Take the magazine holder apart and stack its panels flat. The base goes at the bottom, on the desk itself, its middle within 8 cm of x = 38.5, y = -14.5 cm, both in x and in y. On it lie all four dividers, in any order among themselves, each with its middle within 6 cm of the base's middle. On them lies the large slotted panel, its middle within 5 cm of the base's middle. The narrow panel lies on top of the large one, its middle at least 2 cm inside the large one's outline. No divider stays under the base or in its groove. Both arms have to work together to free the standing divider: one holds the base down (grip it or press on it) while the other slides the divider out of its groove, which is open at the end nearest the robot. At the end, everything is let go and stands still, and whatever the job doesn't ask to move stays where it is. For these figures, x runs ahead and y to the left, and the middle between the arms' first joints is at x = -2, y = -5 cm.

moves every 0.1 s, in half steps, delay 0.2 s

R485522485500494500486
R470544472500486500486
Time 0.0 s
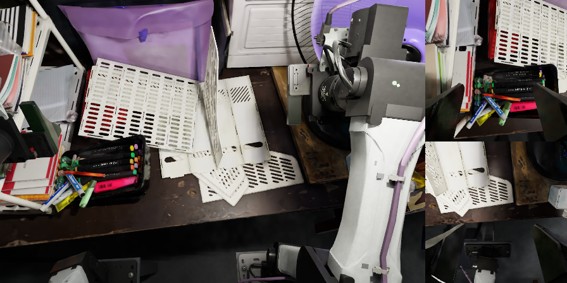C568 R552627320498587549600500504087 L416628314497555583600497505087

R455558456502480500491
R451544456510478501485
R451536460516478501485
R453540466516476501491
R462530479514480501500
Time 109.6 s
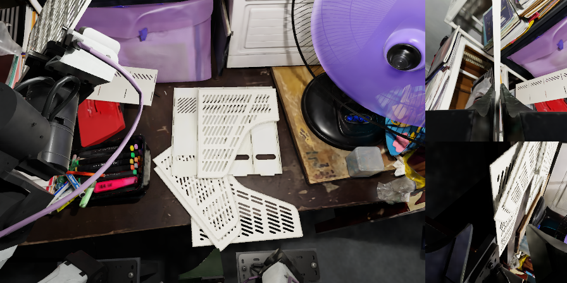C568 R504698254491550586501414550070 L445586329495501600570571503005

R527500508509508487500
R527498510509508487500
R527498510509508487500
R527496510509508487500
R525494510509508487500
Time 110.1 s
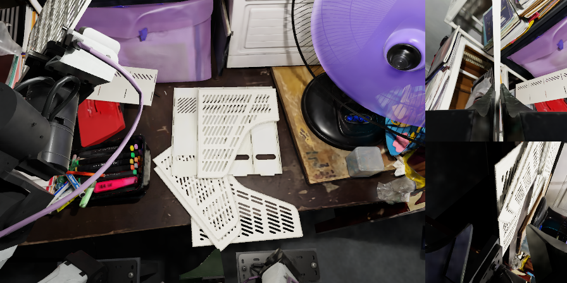C568 R504700254491550586501414551070 L445586329495501600570571503005

R521490510507506489500
R515488507507504493500
R508490505504502494500
R504492504
R502496502
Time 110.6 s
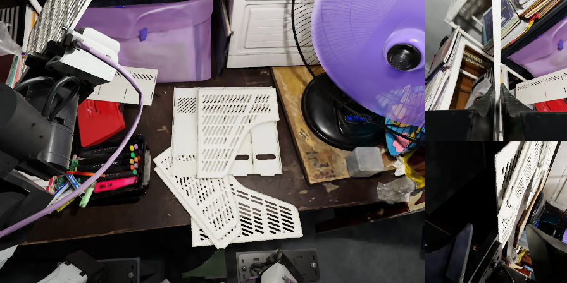C568 R507700255496548587499412548070 L445586329495501600570571503005

hold
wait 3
R497506508
R497508518
R498512524
R494516528
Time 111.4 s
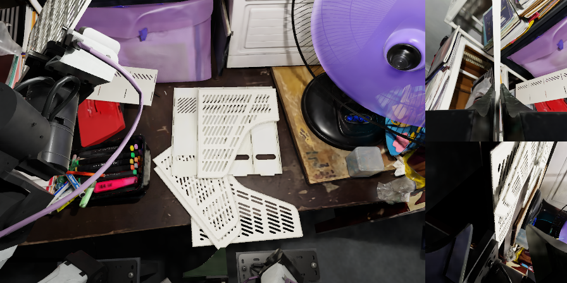C568 R508699255497547588498412547070 L445586329495501600570571503005

R486518525498494506500
R478518524497492508500
R474516524497490510500
R474514524497490510500
R472514524497490510500
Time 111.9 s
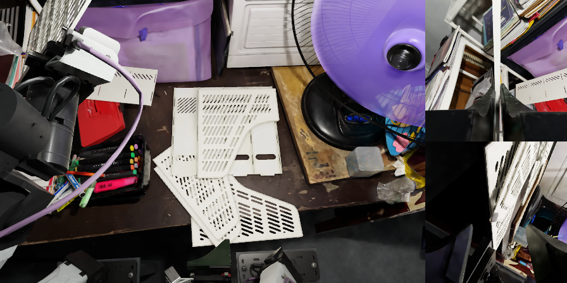C568 R511701260502546589496412546070 L445586329495501600570571503005

R472512522497490512500
R470510522497490512500
R468508522497488514500
R468508522497490514500
R466506519497490516500
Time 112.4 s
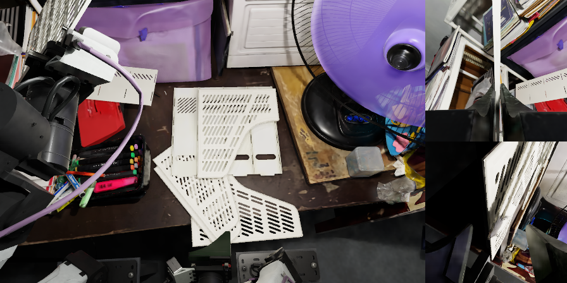C568 R512703266503546589494412547070 L445586329495501600570571503005

R466506519497490516500
R466504519499490516500
R466504519499490516500
R464504519499490516500
R467502513501490516500
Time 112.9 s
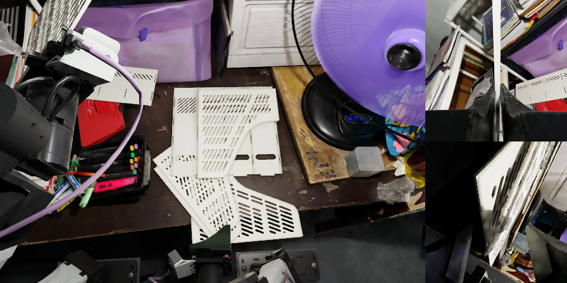C568 R512705270504548588494412548070 L445586329495501600570571503005

R465500513501490516500
R465500513501490516500
R469500518501490516500
R468500520501492516500
R465498513501490518486
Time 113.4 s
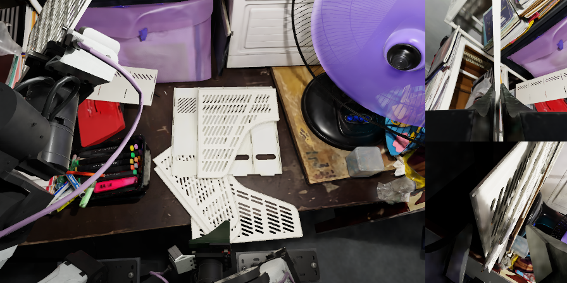C568 R512706272503548588493413548070 L445586329495501600570571503005

R463496507503492518486
R464496503503490518491
R466494503503492518500
R468494503503492518500
R468494503503492516500
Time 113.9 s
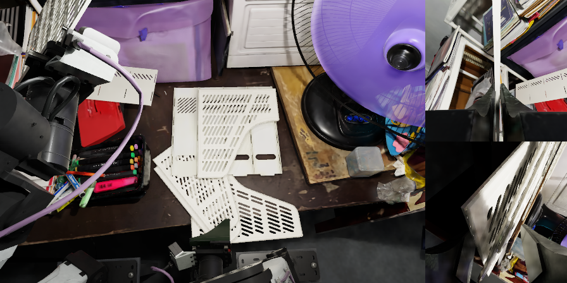C568 R511706274503549587493413549056 L445586329495501600570571503005

R474494502503494514486
R482498503501496510486
R490498501502498506491
R496500502
hold
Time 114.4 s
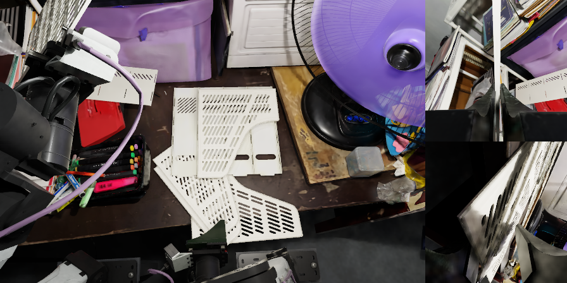C568 R508706274497548588496412548042 L445586329495501600570571503005

hold
R502500500500502500486
R502500500500502500486
R502502498498502498490
R507512493492504497494
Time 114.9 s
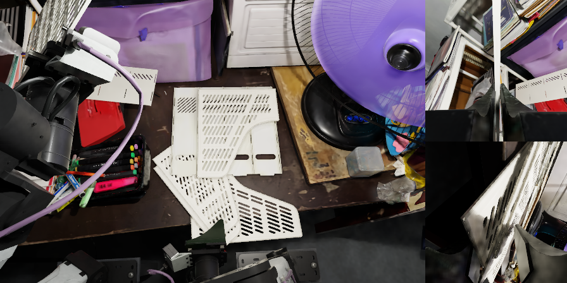C568 R507705275494546589497411546037 L445586329495501600570571503005

R507514491490504499494
R507514491490504499494
R505512492492504499505
R505512492492504499490
R505512492492504499490
R505512492492504499490
R505512492492504499490
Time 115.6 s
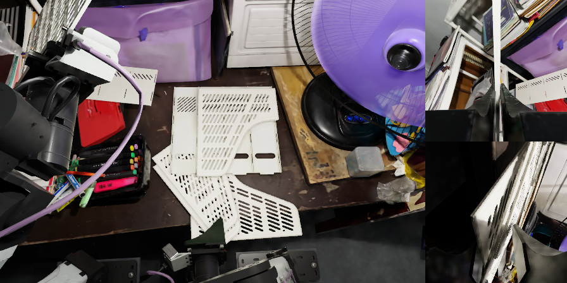C568 R507704276494544590497410543034 L445586329495501600570571503005

R505512492492504499490
R505512492492504499490
R505512492492504499490
R503510492492504499490
R503510492492504499490
R503510492492504499490
R502510494492504501490
R502510494494504502490
R502510494494504502490
R502510494494504502490
R502510494494504502490
R502510494494504502490
R502510494494504502490
R502510494494504502490
R502510494494504502490
R502510494494504502490
R502510494494504502490
R502510494494504502490
R502510494494504502490
R502510494494504502490
R502510494494504502490
R498486494496504500490
R494462496500504496490
R492438497502504494490
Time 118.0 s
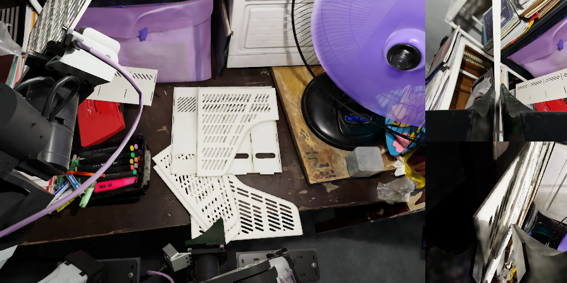C568 R507704276494544590496410544034 L445586329495501600570571503005

R494420502509504493490
R498410506513502489490
R501402510519498485490
R520404506524484480470
R536404499526468476471
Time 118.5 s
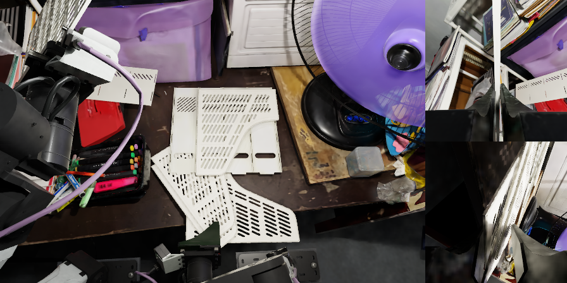C568 R504697273498547588499412547031 L445586329495501600570571503005

R551408492526458476475
R553416486526452478478
R547422486526452480481
R537424485527450484483
R508426479523448494485
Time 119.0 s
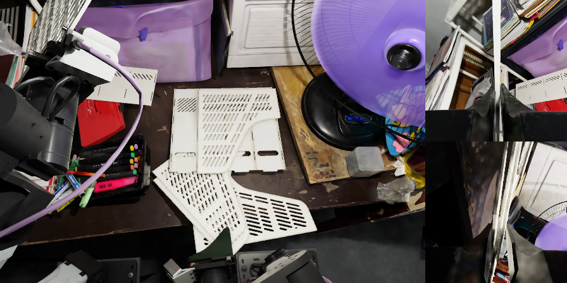C568 R512685268490544589485411542017 L445586329495501600570571503005

R478426472520446504486
R453428466515454507487
R433430457511460509488
R421426454507462509490
R419426455507462507490
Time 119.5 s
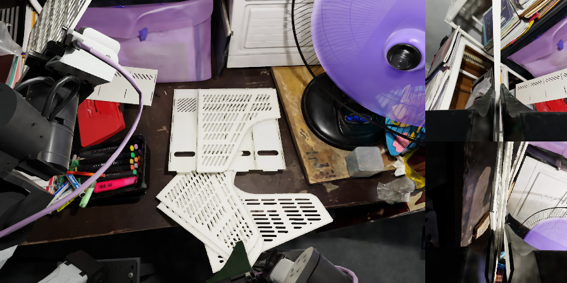C568 R517679260477545586473412538012 L445586329495501600570571503005

R422416470506456500490
R423406482502450496490
R425396490498448496490
R426390496496448494490
R426392498498448494490
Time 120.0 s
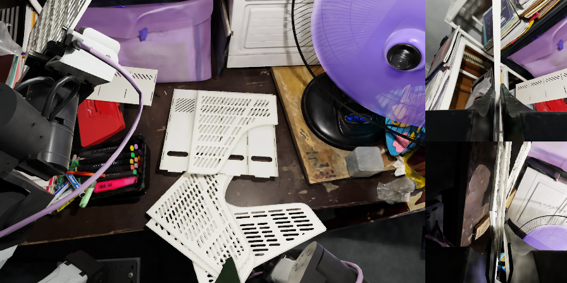C568 R512672252474552581470416545012 L445586329495501600570571503005

R426394500501448492490
R430394502503448492490
R433394505503450490490
R439394513516460499490
R444394524527468508491
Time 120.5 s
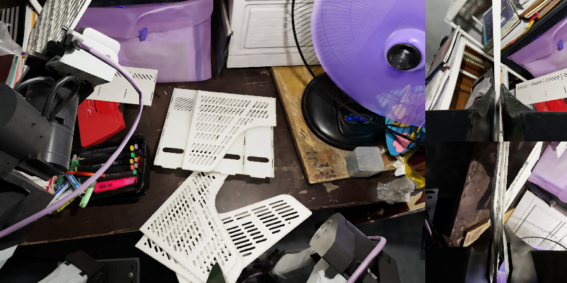C568 R504657249466569564455428553011 L445586329495501600570571503005

R455414531537476513491
R465430537541480513491
R471440542543484511491
R473442542543484513492
R473442542543486513492
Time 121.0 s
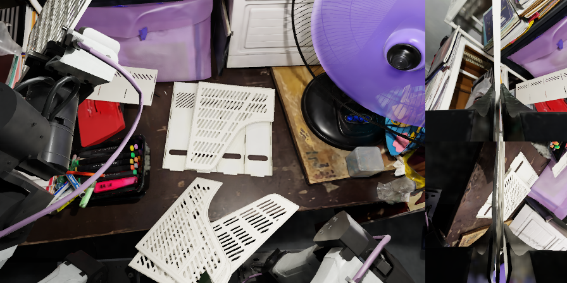C568 R499649245462577552447436556010 L445586329495501600570571503005

R473442542543486515492
R473444542541488515492
R473444540541490517492
R475446540539492519492
R475446540539494519492
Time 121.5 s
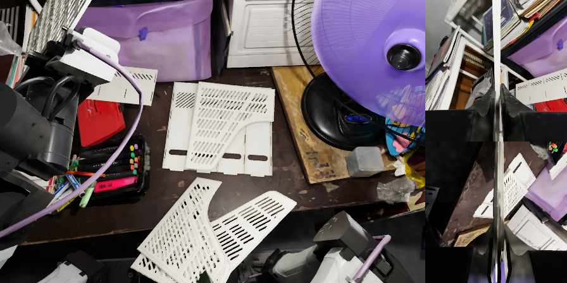C568 R499648245462577552444437553009 L445586329495501600570571503005

R477448540537494519492
R479448538537496519492
R483452539535496517492
R485456535531498515492
R489462531529498512492
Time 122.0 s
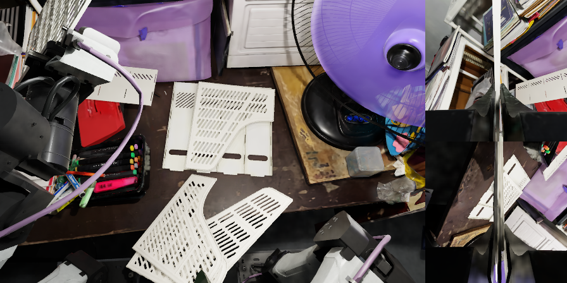C568 R497647246459574553444433550009 L445586329495501600570571503005

R494466530525498510492
R498472526524498506492
R500476522520500504492
R505482518516500499492
R509486515512500497492
